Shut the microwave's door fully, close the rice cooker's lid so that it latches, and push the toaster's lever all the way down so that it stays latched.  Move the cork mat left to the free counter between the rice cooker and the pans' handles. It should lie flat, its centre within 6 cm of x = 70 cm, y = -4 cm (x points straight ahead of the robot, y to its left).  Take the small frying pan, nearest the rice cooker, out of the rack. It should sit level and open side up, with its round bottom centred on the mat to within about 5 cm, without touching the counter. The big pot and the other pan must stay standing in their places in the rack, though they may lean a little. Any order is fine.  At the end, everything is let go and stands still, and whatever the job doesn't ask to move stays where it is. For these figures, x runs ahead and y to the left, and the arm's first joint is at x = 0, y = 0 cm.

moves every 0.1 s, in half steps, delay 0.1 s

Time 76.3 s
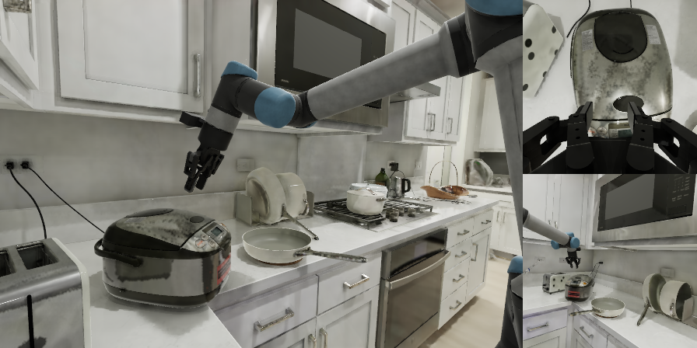C505 R459523409461591513532500595045

R512462497500500500536
R506476499500500500524
R502482500502500502512
R502486500502500502505
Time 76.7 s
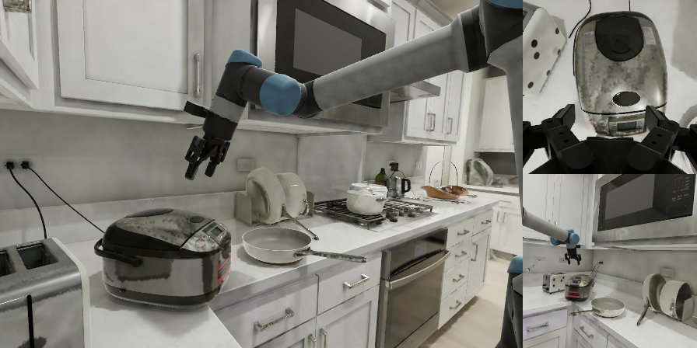C505 R461518409462591513532501595084

R500488500
R500492500
R500496500
hold
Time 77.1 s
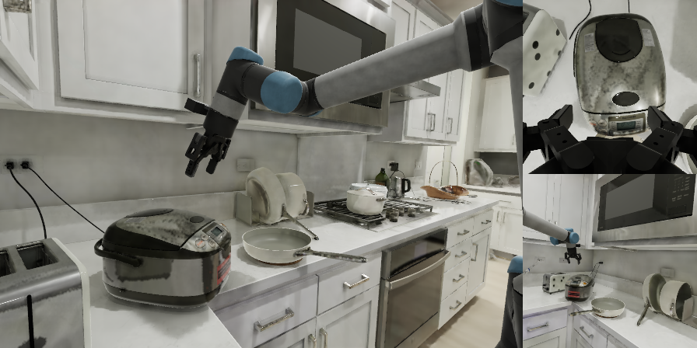C505 R461517409461591513532500595085

hold
hold
hold
R500504498
